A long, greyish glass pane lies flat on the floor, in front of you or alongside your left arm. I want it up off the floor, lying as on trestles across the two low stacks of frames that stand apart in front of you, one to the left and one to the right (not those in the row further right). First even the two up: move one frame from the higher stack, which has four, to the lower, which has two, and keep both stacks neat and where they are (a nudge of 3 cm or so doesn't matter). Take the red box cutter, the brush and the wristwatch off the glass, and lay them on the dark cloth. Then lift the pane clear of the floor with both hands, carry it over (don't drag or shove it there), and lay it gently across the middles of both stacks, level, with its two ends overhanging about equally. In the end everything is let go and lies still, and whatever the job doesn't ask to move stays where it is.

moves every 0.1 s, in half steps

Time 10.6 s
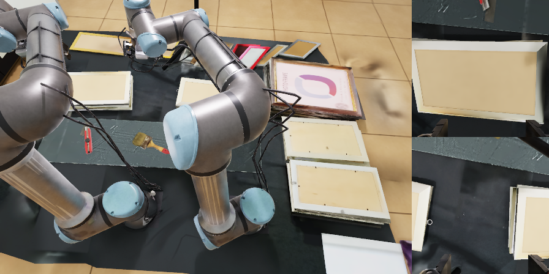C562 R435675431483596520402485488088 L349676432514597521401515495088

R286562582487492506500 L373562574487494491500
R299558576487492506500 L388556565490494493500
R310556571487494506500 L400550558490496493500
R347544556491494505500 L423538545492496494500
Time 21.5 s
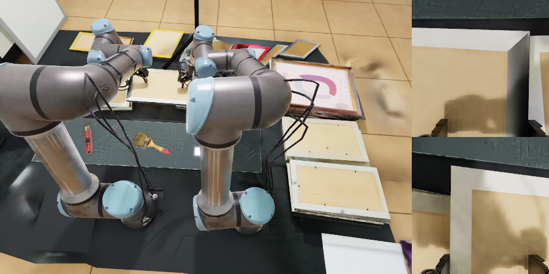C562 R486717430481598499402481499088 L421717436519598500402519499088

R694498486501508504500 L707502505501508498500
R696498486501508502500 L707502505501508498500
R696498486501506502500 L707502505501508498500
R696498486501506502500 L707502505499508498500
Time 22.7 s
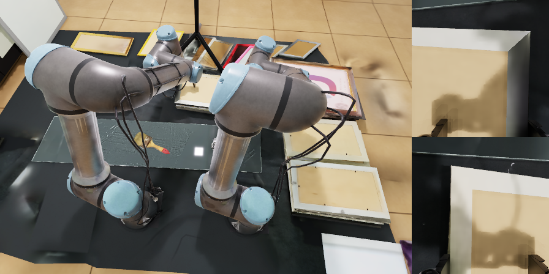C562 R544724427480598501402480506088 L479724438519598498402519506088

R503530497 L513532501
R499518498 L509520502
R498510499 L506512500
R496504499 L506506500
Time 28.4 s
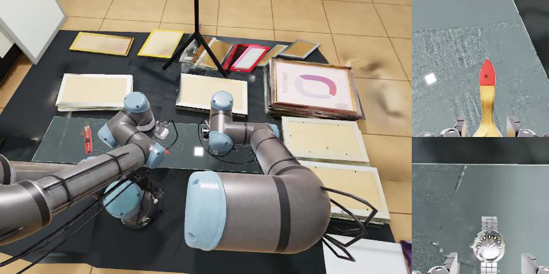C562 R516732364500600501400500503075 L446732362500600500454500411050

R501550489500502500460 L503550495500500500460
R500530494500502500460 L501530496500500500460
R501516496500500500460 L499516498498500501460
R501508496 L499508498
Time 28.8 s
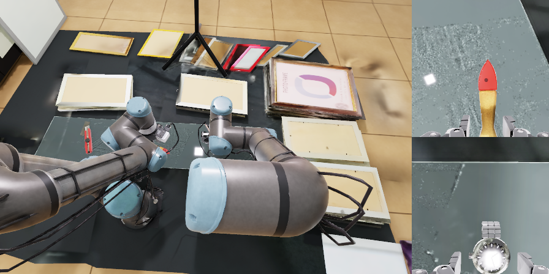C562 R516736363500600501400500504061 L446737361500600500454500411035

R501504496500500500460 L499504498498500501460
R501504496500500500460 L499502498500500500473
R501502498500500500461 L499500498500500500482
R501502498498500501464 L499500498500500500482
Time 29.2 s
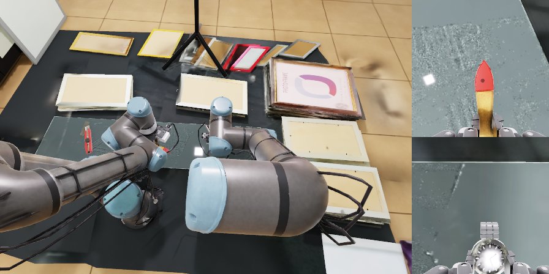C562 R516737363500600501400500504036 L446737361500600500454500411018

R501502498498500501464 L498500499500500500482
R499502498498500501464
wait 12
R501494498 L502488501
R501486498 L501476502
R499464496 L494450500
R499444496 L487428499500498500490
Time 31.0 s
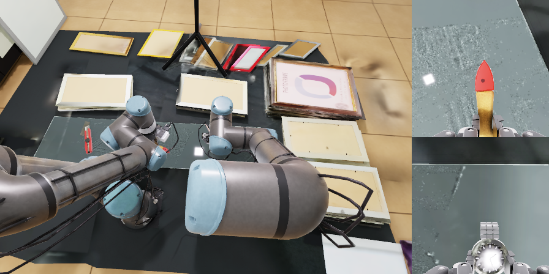C562 R516736363499600500400499504036 L446735361500600500454500411018

R490434486500494500490 L452426491500492500490
R484430473500488500490 L420430483500488500490
R466444447500476500490 L373448472500480500490
R454456426500466500490 L338464463500476500490
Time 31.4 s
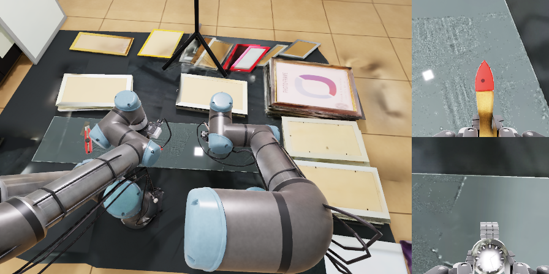C562 R515728360499600500400499499036 L437726360500600500458500409018

R435472398499454498490 L310478454500472500490
R423484374499444498490 L293486447500468500490
R414492358499438498490 L289490431500466500490
R411496349499434498490 L288494419500466500490
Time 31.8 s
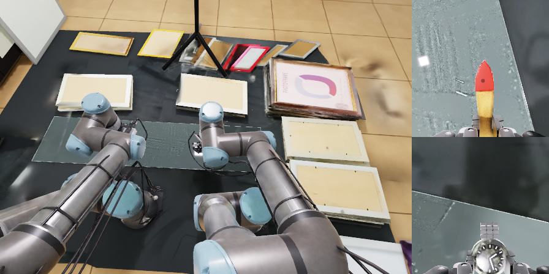C562 R505725346500600500402500478036 L413724354500600499470499405018

R411500347499432498490 L298496397500466500490
R411500347499434498490 L307500378500466500490
R421508362500440500490 L328504362502468499490
R432518378500448500490 L343508351502468499490
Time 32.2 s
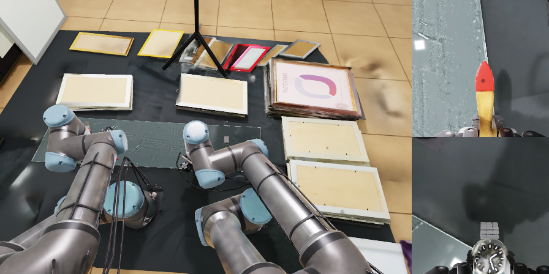C562 R495725328500600500412500452036 L389724340500600499484499401018

R448536407500460500490 L374526365502474499490
R462550432500470500490 L400544383500478500490
R475556457500482500490 L433564417500484500490
R487558475500488500490 L458576448500490500490
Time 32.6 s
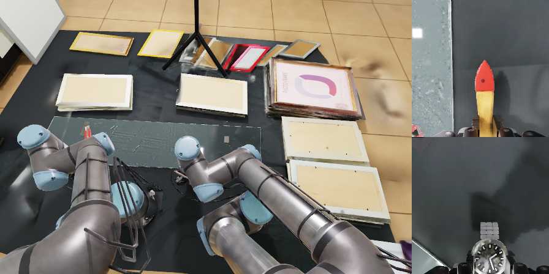C562 R490730320500600500419500441036 L377728327500600500493500400018

R494548485 L477570469
R498538492 L489558484
R499526496500498500525 L496538493500498500522
R499516498500500500525 L499524496500500500522
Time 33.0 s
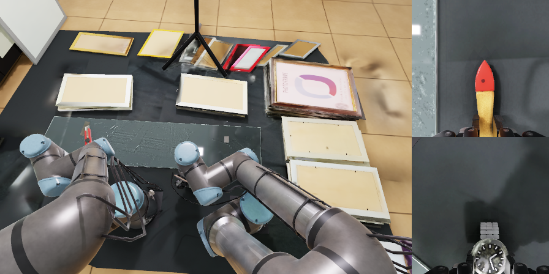C562 R489735318500600500421500439036 L374736324500600500496500400018

R499508498500500500525 L499512498500500500522
R499504498500500500525 L499506498500500500522
R499502498500500500525 L500502500500500500521
R499500498499500498510 L500502500500500500505
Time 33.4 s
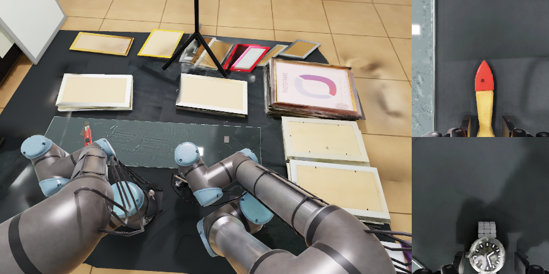C562 R489736318500600500421500439061 L374737323500600500496500400040

hold
hold
hold
hold
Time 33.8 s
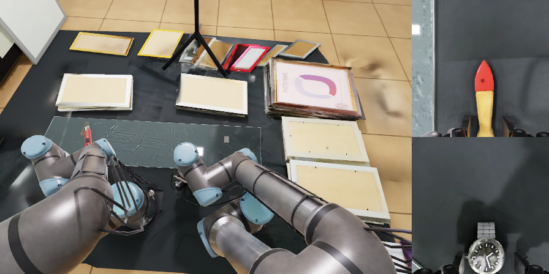C562 R489736318501600500421501439061 L374737323500600500496500400040

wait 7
R500488500 L500490500
R499474498 L500482500
R499436498 L501454502
R500402500 L499430502
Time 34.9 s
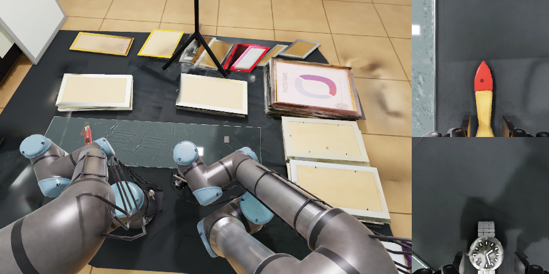C562 R489734318501600500421501439061 L374736323500600500496500400040

R510380514500504500500 L498404507500502500500
R519368530498508501500 L497384511500506500500
R544380568499520502528 L496382528500516500515
R565396602497528505527 L493386541500526500515
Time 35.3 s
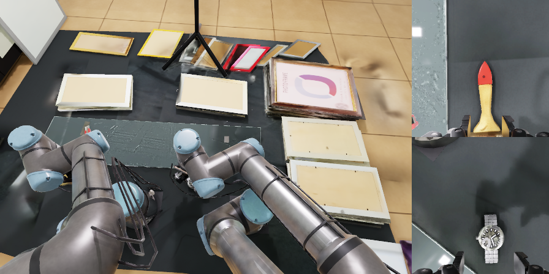C562 R490720320501600500419501441061 L374725324500600499494499400040

R588424633497538505528 L489406570500544500515
R605446655498546507528 L485424592500558500515
R630466656498552507520 L481446616500572500508
R649478651498556507506 L480466633500582500500
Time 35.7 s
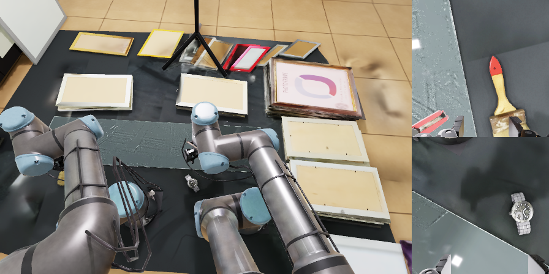C562 R503711339498600499409498458088 L372713335500600499471499404055

R671488632498558507500 L478478641500588500500
R688494613498560507500 L476486648502590499500
R701504592498560509500 L476488650502592499500
R709512576498560509500 L475490653502592499500
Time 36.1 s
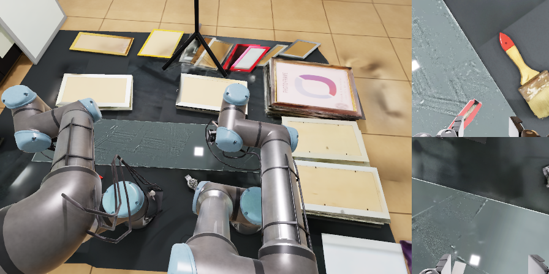C562 R521710353495600499403495478088 L370711349500600499442500418055

R706536560500554508500 L477492652500592500500
R703558548500550506500 L476492650500590500500
R675584531501538504500 L479494637500582500500
R649606518499526502500 L481494622500574500500
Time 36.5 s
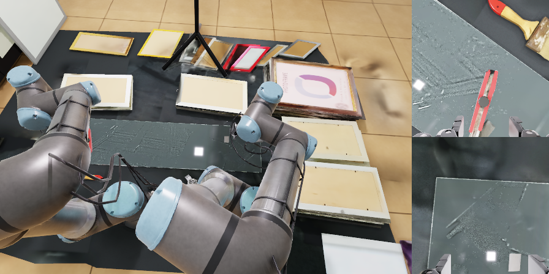C562 R548716361492600500400492502088 L366710369500600499414500449055

R610598506501516502500 L486496596500558500500
R577584501501508502500 L487496572500544500500
R547558497 L492498546500528500500
R526536497 L496498528500516500500
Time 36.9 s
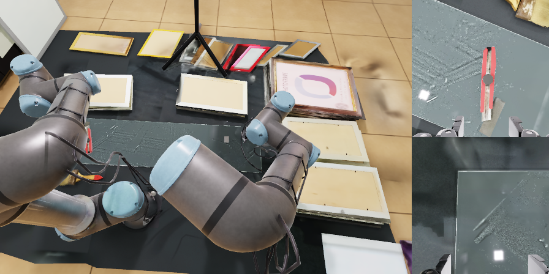C562 R559726361491600501401491507088 L365709379500600499406500467055

R512520499 L498500515500508500500
R506510498 L498500509
R502506499 L499500504
hold
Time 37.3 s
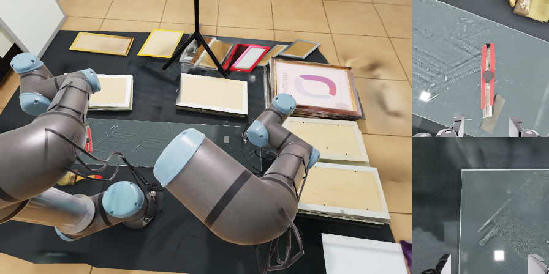C562 R560728361491600501401491507088 L365709380500600499405500470055

hold
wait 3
L502508493
L502518485
L506546463
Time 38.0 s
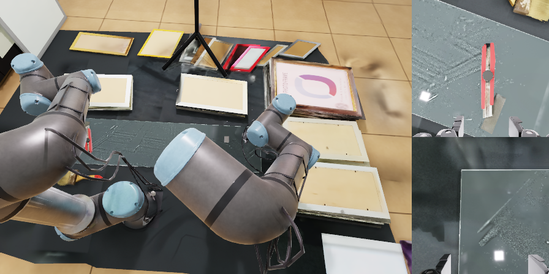C562 R560728361491600501401491507088 L365710380500600500405500470055

L509570443
L511602428
L512628420
L510630433
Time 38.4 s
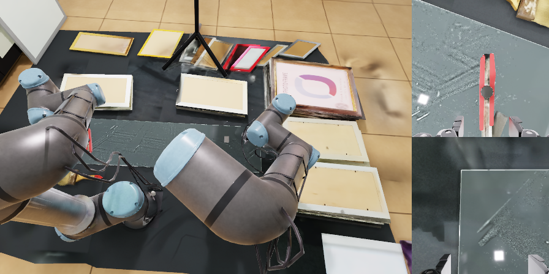C562 R560728361491600501401491507088 L366721373500600500405500470055

L508628448
L505602467
L503578480
L501550487500500500460
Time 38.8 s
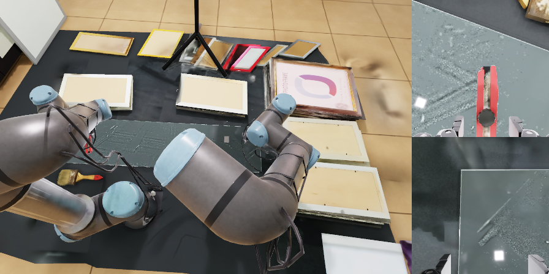C562 R560728361491600501401491507088 L367733368500600500405500470055

L500530492500500500460
L500516494500500500460
L501508496
L501504496500500500460
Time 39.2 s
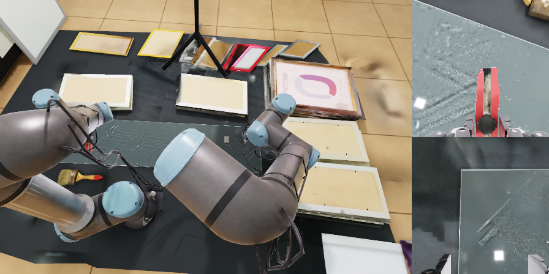C562 R560728361491600501401491507088 L367737368500600500405500470028

L501502496500500500468
L499502498500500500476
L503496495500500500476
L501496496500500500476
L501496496
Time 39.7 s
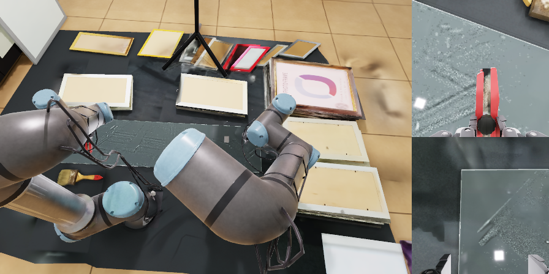C562 R560728361491600501401491507088 L367737367500600500405500470024

L501496498
L499496498
hold
hold
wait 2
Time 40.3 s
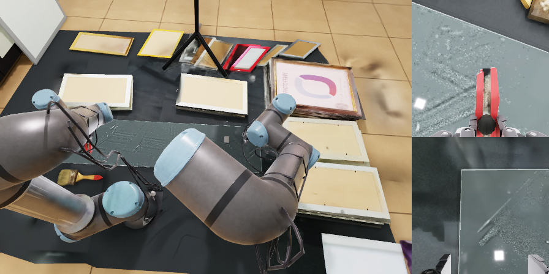C562 R560728361491600501401491507088 L367736367500600500405500470024

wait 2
L501490502
L501478502
L494458493
L487440485
L465440458500496500490
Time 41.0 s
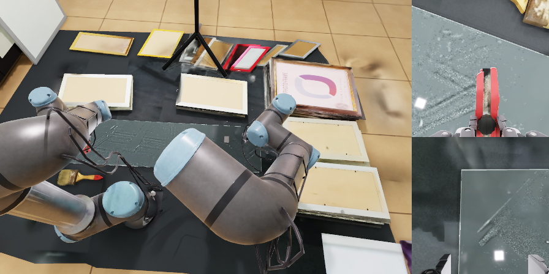C562 R560728361491600501401491507088 L367733366500600500405500470024

L445444432500494500490
L419460398500490500490
L399476371500486500490
L383486352500486500490
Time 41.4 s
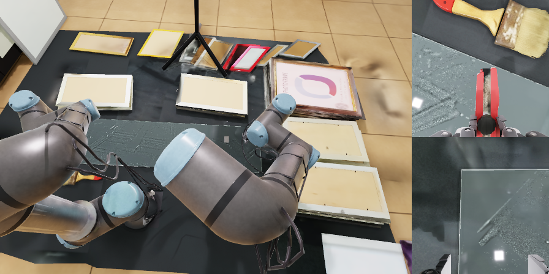C562 R560728361491600501401491507088 L357726355500600500406500467024

L373494341500484500490
L370498335500484500490
L367500332500484500490
L372504335500484500490
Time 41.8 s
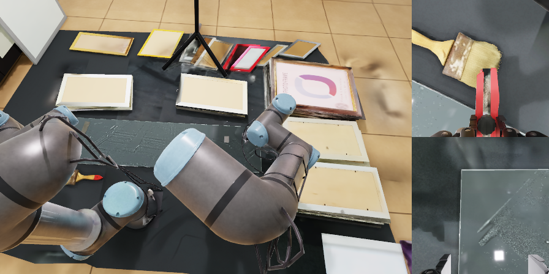C562 R560728361491600501401491507088 L344726339500600500408500461024

L375508340498484501490
L395526364498488501490
L412542388500490500490
L441558423500492500490
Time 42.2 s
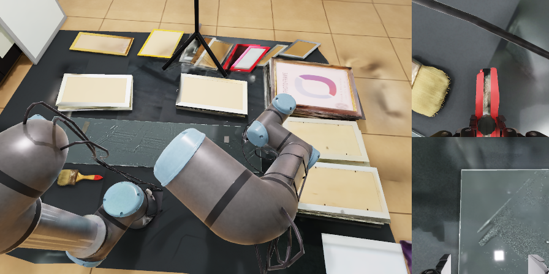C562 R560728361491600501401491507088 L328728319500600500411499455024

L463568450
L480560473
L492552486
L498536492500500500518
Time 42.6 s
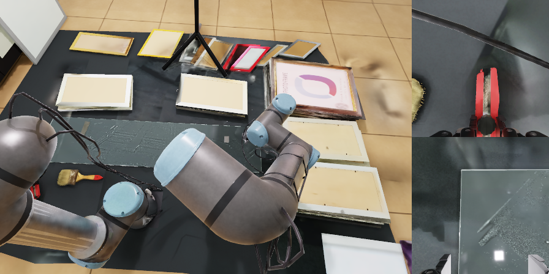C562 R560728361491600501401491507088 L325734315499600500411499454024

L501524496500500500518
L501514498500500500518
L502508499500500500518
L502506499499500498518
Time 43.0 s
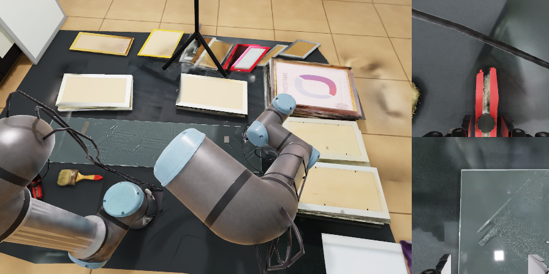C562 R560728361491600501401491507088 L325737315499600500411499454039

L502504499
L502504499
hold
hold
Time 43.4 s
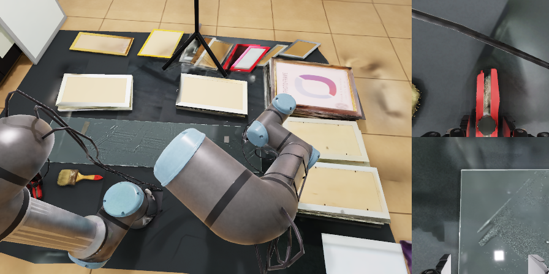C562 R560728361491600501401491507088 L325737315500600500411500454042

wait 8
L500486500
L500472500
L501434502
L499400504
L504378528500508500500
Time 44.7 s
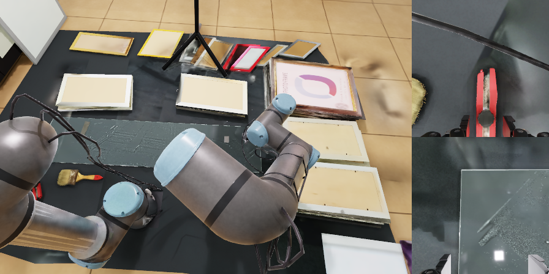C562 R560728361491600501401491507088 L325731315500600500411500454042

L508366552501514498500
L516384599501530498540
L522402641503540495540
L528432677502552493540
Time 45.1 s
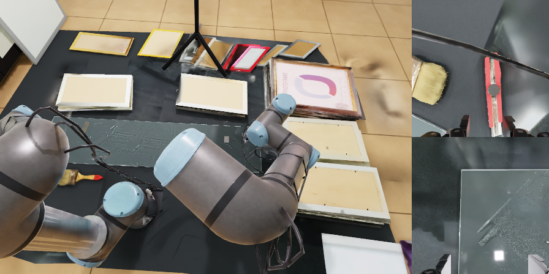C562 R560728361491600501401491507088 L326717325501600500407501463046

L530454701502558491540
L532476715502562491537
L530492722501564489523
L516520703502558491508
